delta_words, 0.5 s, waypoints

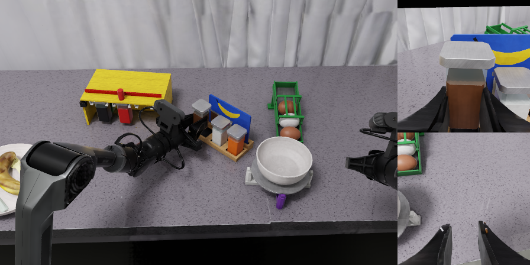R 350 540 483, 14 67 73, 98 0 -18, 24. L 0 656 732, 67 10 74, 74 2 -68, 32. Camera 726, 0 69 72, 100 0 0

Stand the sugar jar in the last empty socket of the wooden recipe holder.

R open 1 L right 11 down 12 away 11 tipnear 1 ccw 1 tipright 1 close 32
